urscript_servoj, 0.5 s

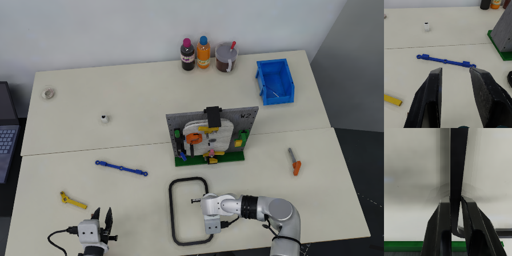R joints -78 -34 85 -1 -34 -11 69, 283 -29 19, 26 0 -96, -3 100 -1, 9. L joints 33 52 50 -44 -74 41 2, 249 278 180, 94 -8 -33, -8 -100 1, 27. Camera 79 22 1017, 44 -2 -90, -8 -100 -2
servoj([-1.3666, -0.5967, 1.4867, -0.0220, -0.6007, -0.1990, 1.2055]) # right
rq_move(226) # right
servoj([0.5724, 0.9091, 0.8760, -0.7621, -1.2902, 0.7146, 0.0387]) # left
rq_move(173) # left

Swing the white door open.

servoj([-1.4184, -0.6296, 1.4413, -0.0680, -0.5285, -0.2146, 1.2606]) # right
rq_move(255) # right
rq_move(171) # left
